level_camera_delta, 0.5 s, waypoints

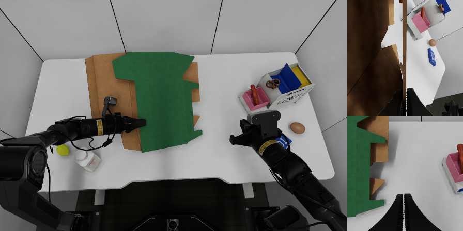R 212 640 272, -20 61 77, 98 9 18, 0. L -106 731 315, 89 37 26, 45 -78 -44, 3. Camera 880, 0 91 42, 100 0 0

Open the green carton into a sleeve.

R441463523503489506500 L490487505527503505497
